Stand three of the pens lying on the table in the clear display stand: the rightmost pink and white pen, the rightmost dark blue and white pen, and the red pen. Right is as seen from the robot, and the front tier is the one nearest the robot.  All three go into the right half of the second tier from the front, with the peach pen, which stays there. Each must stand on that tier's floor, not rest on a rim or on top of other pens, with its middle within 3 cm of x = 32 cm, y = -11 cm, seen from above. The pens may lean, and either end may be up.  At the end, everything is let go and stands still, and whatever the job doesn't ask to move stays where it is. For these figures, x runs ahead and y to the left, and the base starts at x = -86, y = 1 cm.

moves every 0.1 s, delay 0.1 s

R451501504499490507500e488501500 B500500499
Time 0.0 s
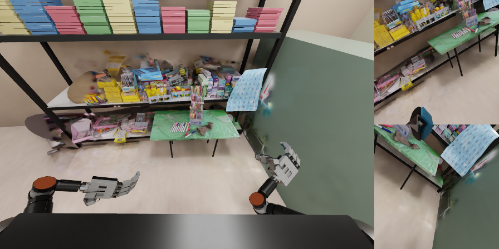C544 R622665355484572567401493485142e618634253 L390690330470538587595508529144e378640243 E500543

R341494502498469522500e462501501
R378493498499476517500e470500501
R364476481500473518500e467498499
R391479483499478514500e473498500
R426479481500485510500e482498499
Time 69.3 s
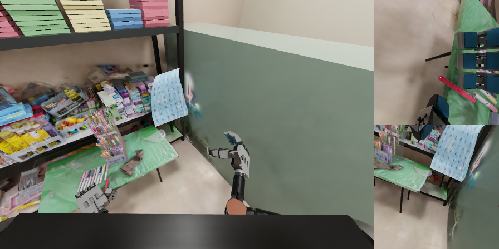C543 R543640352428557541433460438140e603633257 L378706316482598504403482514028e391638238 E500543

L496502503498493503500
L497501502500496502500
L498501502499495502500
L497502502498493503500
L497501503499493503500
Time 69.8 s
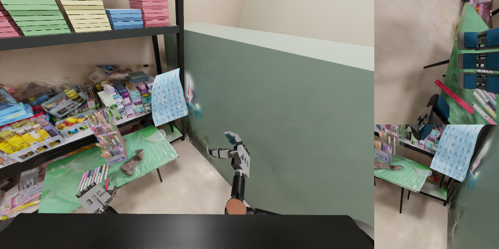C543 R543640352428557541433460438140e603633257 L375708317476597498403476502028e402635249 E500543

L497502502498494503500
L498502502498495503500
L499500502499497502500
L500502500499497501500
L499503499500497501500e504507497
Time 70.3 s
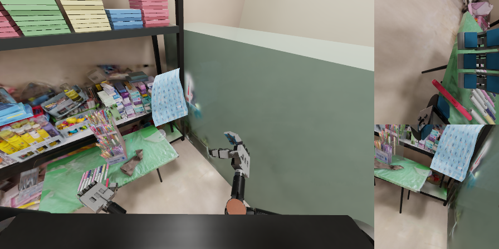C543 R543640352429557541433460438140e603633257 L374708317472596494404471494028e410631263 E500543

Re499502500 L499504501500498501500
L498503499499497501500
L498504498499497500500
L499503500499498501500
L498503499499497501500
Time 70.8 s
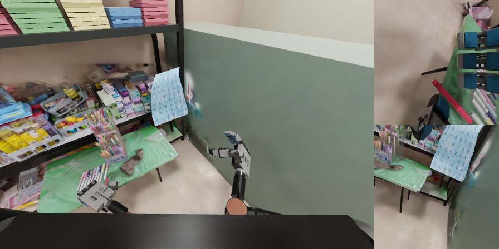C543 R543639352428557541433460438140e603633257 L374707318471595492405470491028e412631264 E500543

L499503501500498501500
L499503500500498501500
L500504501499498501500
R500498500 L499503500499497501500
L499504501500498501500
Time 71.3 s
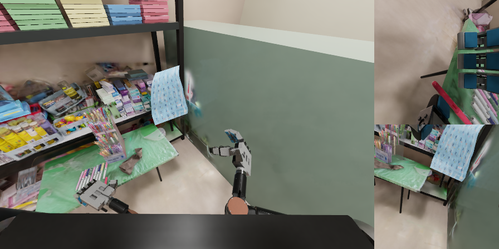C543 R542637351428557540433460437140e603634258 L373706316469595489406468487028e413631264 E500543

R500497499 L499502499
R500499500e500497500 L500502500e503498503
R500498500e500495500 Le503495503
R500496499 L498501496
R500497500
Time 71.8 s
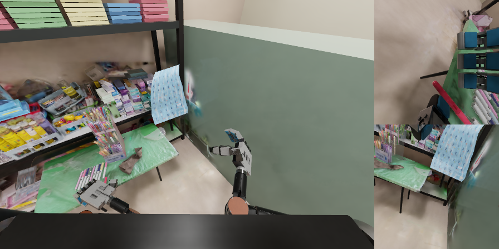C543 R542635351428557540433460437140e603634258 L373705316468594488407467486028e414631265 E500543

hold
hold
hold
hold
hold
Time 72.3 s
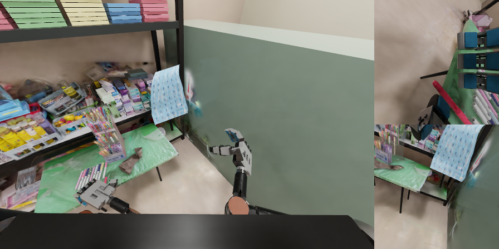C543 R542635351428557540433460437140e603634258 L373705316469594488407467486028e414631265 E500543

hold
L499503500
L498506500
L498507499
L499508501
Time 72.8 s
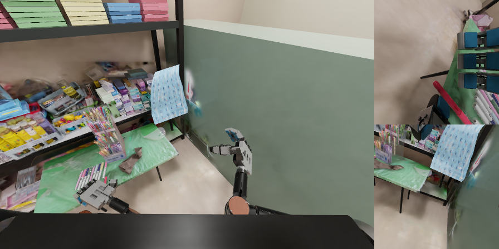C543 R542634351428557540433460437140e603634258 L372707316469594489407467486028e414631265 E500543

L498506500
L498506501
L499505500
L499505499
L499505500
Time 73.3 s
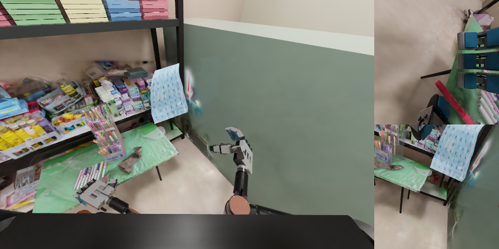C543 R541633351428557540434460437140e601634259 L370707315469594488407467485028e413632265 E500543

L499504499
L499504499
L499504500
L499503499
L499503499
